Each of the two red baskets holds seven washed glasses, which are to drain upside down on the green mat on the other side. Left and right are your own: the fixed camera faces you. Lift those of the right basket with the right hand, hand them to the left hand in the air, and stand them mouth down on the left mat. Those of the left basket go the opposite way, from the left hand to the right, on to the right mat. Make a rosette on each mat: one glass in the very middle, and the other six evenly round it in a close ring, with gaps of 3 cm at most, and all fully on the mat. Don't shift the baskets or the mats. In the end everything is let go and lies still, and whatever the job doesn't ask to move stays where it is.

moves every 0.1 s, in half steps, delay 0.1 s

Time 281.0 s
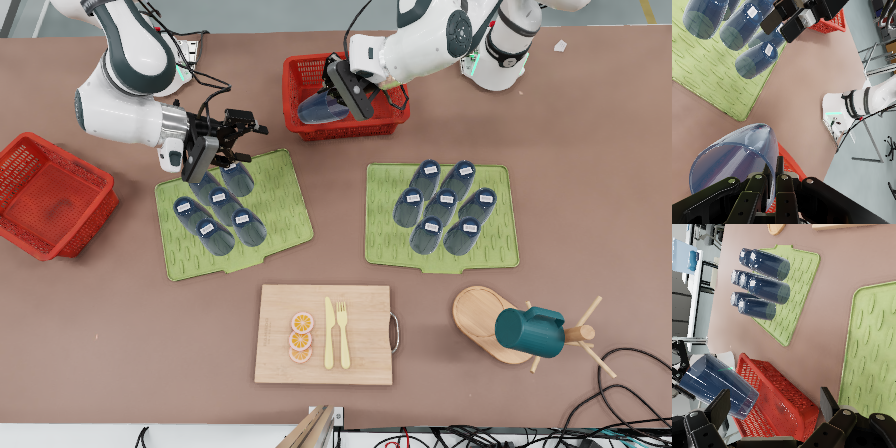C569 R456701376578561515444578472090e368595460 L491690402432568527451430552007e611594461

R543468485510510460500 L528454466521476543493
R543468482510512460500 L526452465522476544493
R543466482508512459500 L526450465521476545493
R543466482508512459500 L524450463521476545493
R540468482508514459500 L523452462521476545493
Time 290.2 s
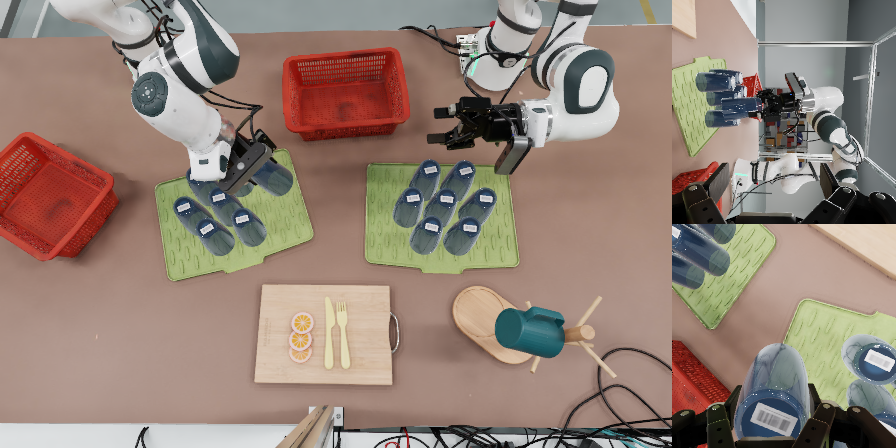C569 R454713365529595510427529438067e377599450 L543678369400504501496400500090e624594456

R454548499483484550490 L497502498
R454562496485488541490 L497502498
R455568494489490532490 L497502498
R456558492493496522490 L497502498
R456554492497498515490 L497502498
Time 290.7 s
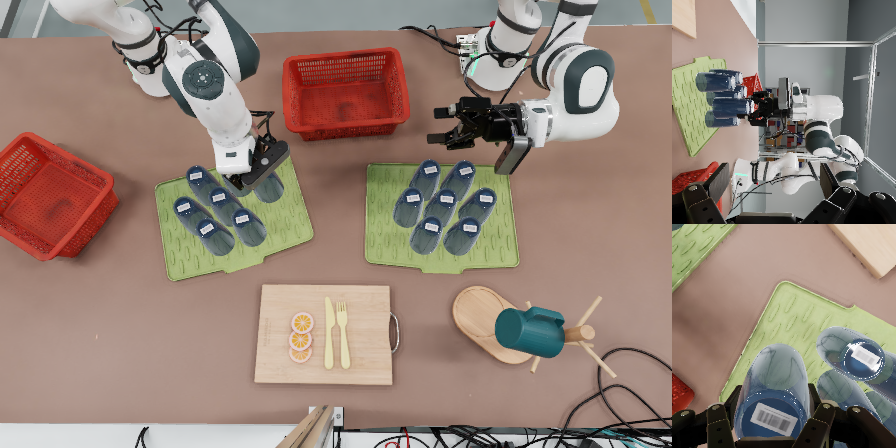C569 R451722365506600502430505429067e381601448 L543678369400504501496400500090e624594456

R456546495497500510490 L497502498
R457540498498502509490 L497502498
R459536502498502509490 L498502496
R459530505498500509490 L498502496
R461526506498500509490 L498502496
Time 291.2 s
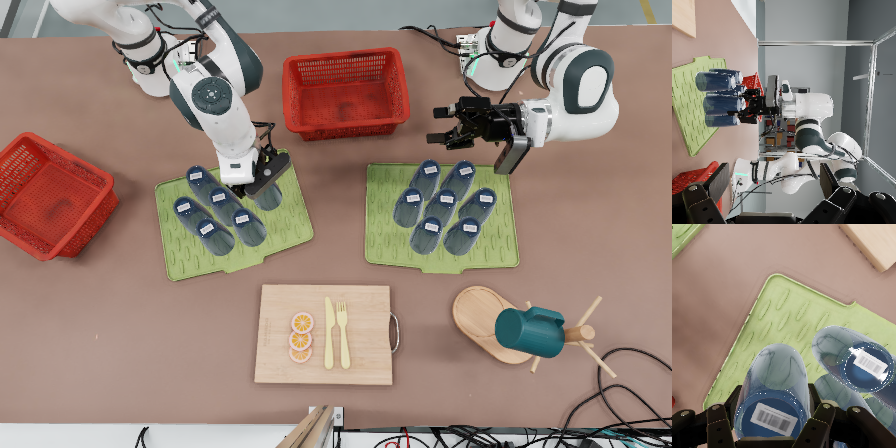C569 R449730364503600501430503429067e383603445 L543678369400504501496400500090e623594456

R460524508497500508490 L498502496
R460524508497500508490 L498502496
R460524508497500508490 L500502497
R458524509498500509490
R460518508500500507490
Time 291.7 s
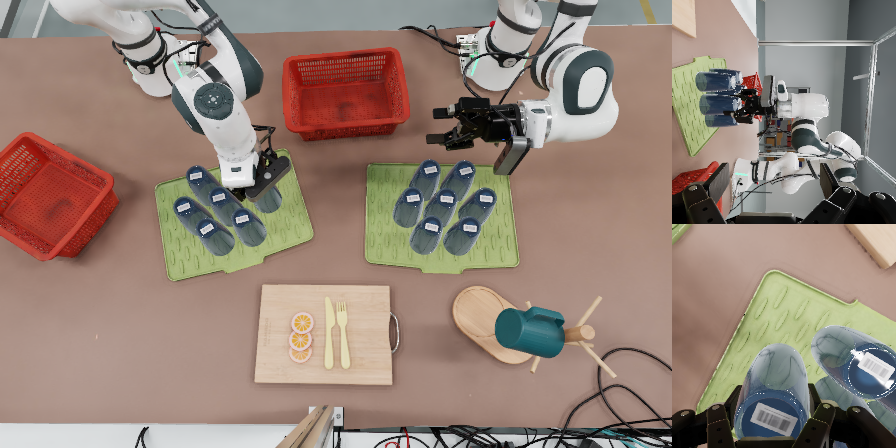C569 R448734364503600501430503429067e384604443 L543678369400504501496400499090e623594456

R462512507500500507490
R464508506498500506490
R465506507498500506490
R464506508498500506490
R464506508500500507490
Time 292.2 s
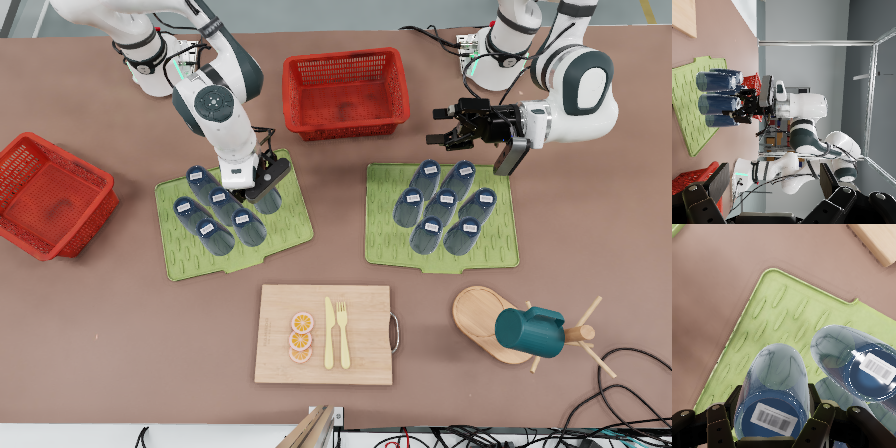C569 R448735364503600501430503429067e384604443 L543678369400504501496400499090e623594455

R467504508500500507490
R475498507
R486492505
R494490505
R498488506
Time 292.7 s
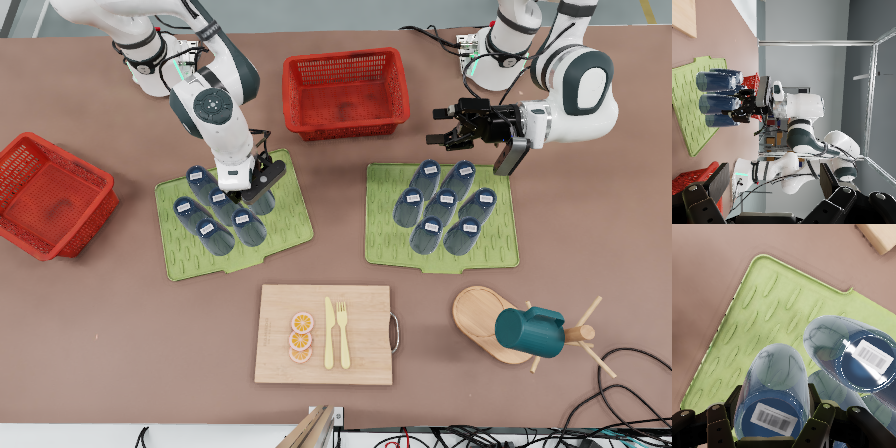C569 R443737364500600501430500428067e384604443 L543678369400504501496400499090e623594455

R500488507
R500492507
R501496506
R499500504
hold
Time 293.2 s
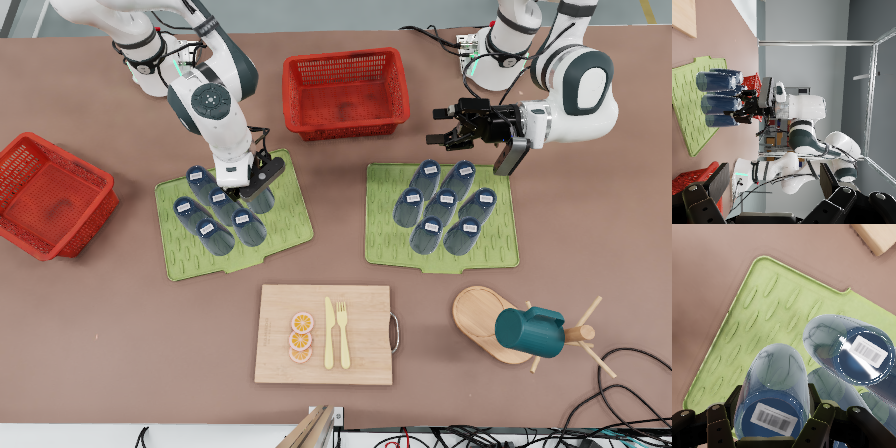C569 R443736365500600500430500429067e383603444 L543678369400504501496400499090e623594455

hold
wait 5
R504510498
R502520497
R502526497
R502534497
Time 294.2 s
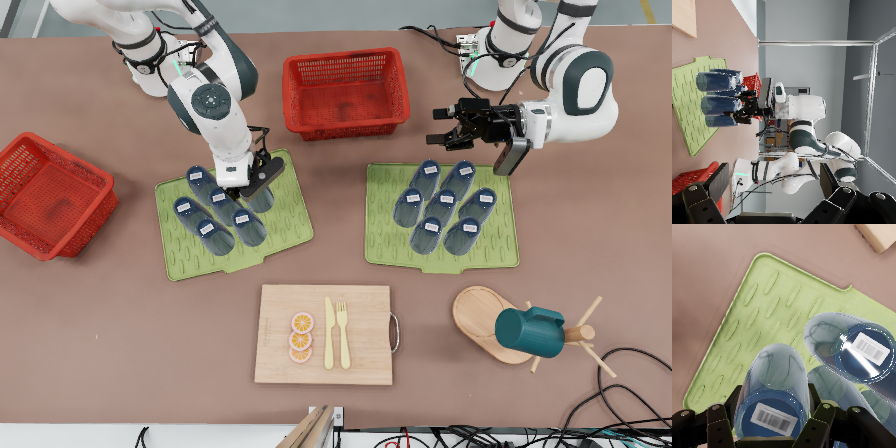C569 R443736365499600501430500429067e383603444 L543678369400504501496400499090e623594455

R504538495
R508538493
R510536490
R508534489
R508528489
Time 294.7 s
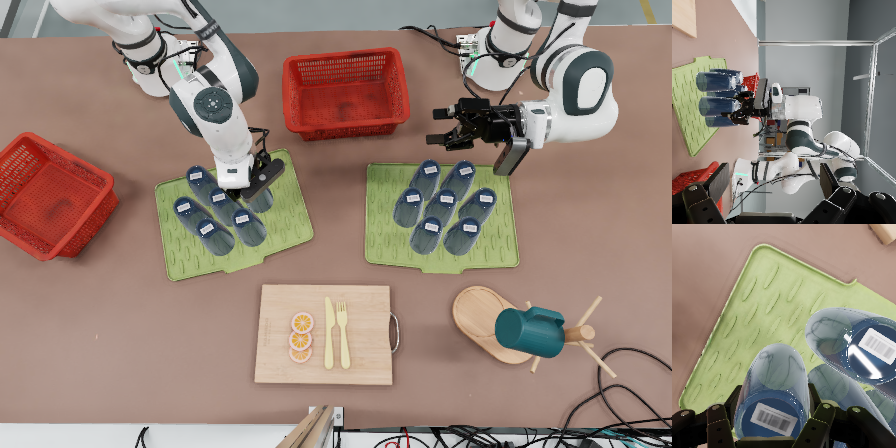C569 R442739366499600502430500428067e383604443 L543678369400504501496400499090e623594455

R508524489
R508520489
R510518490
R507518490
R505512494
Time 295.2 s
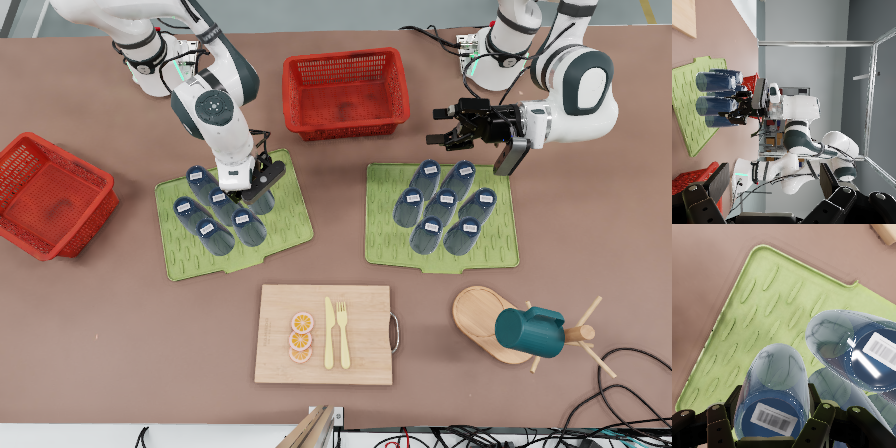C569 R443741365499600501430500428067e384605442 L543678369400504501496400499090e623594455

R504506495500502500514
R504498495500502500514
R504480495500500500513
R504466495500500500510
R501438498
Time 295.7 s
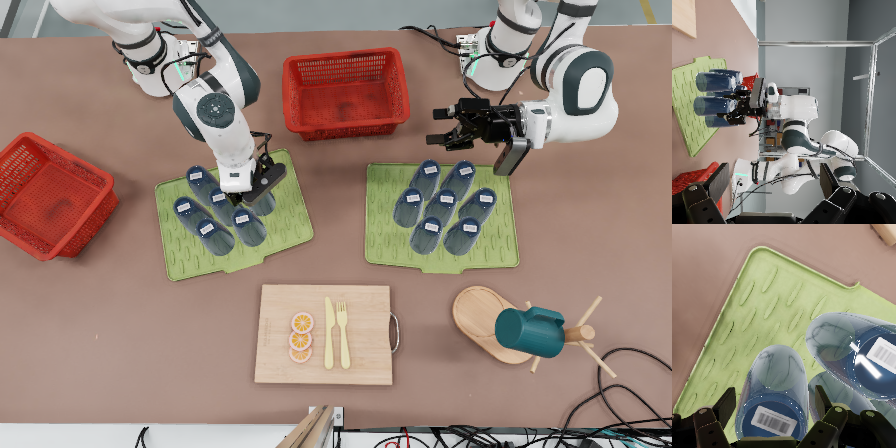C569 R443742365500600500430500429081e384605441 L543678369400504501496400499090e623594455

R496416505
R487382511
R479358515
R460352518
R446356520
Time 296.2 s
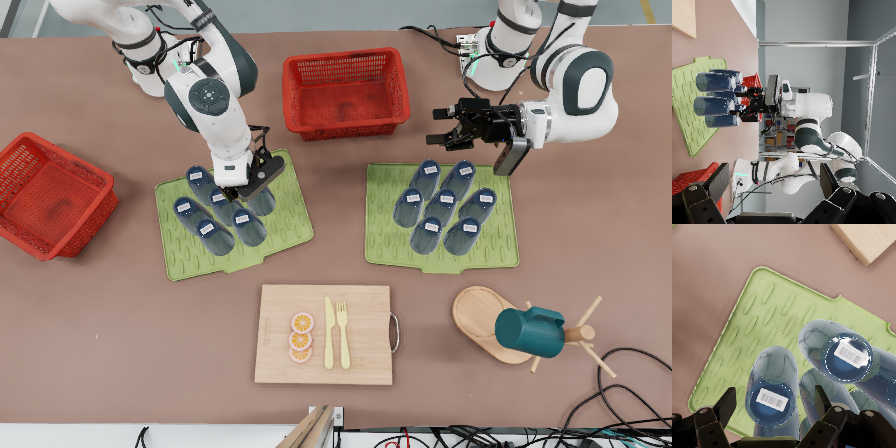C569 R443727362499600499429499429080e381602446 L543678369400504501496400500090e623594455

R432380522
R426402523
R421424524504496498500
R415440527505496496500
R410448531505496496500
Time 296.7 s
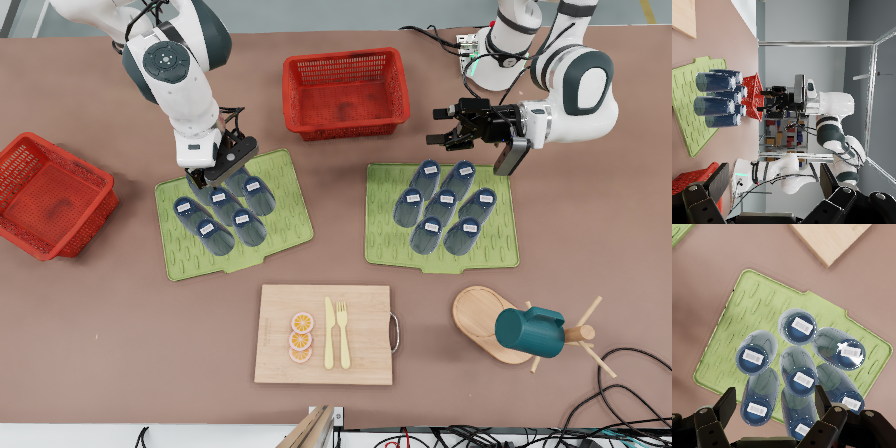C569 R432708360498600498428497430080e373597456 L543678369400504501496400500090e623594455

R408448534505494496500
R408446534506494495500
R410444535506494495500
R412444535505496494510
R421448536505496494510
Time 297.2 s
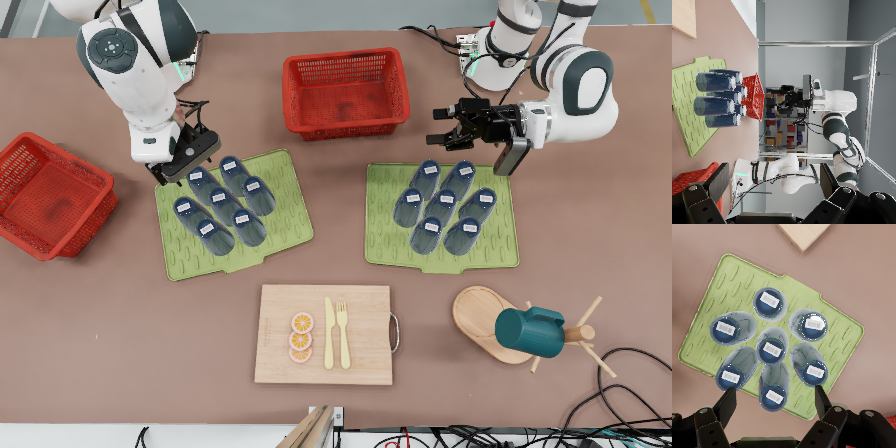C569 R416699359497600498428496430080e367594463 L543678369400504501496400500090e623594455

R440460538505494494509
R452466539505494494500
R460472538505494494500
R464474536505494494500
R466476532505494494500
